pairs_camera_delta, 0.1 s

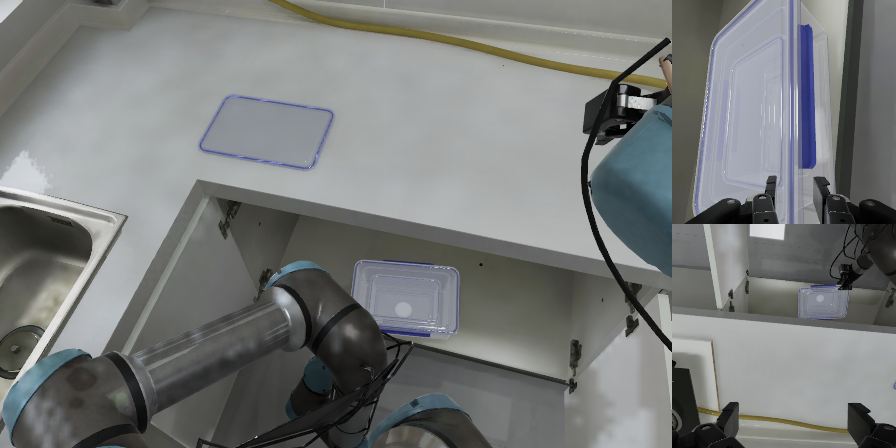R 299 -81 504, 16 7 99, -98 -12 16, 88. L 88 278 1447, 40 -17 90, -4 98 20, 34. Camera 813, -7 -56 -83

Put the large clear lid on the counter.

L: position x=-2 y=-6 z=-3 rotation rx=-0.1 ry=-0.5 rz=+0.2 grip=-34
